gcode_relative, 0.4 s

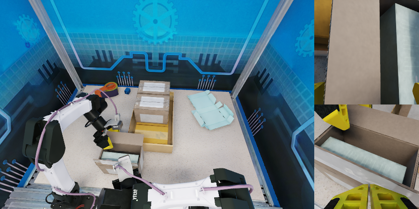R 114 73 164, 77 35 -53, 41 -91 0, 2. L 252 164 135, -37 -57 -74, -90 3 43, 92. Camera -83 -67 818, 65 4 -76, 6 -100 0

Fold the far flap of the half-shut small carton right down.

T1 G91 G1 X32.1 Y-1.5 Z-17.7 A-2.9 B5.0 C1.7 S0.9
T2 G91 G1 X-2.6 Y0.7 Z-1.5 A0.1 B0.8 C0.0 S93.0
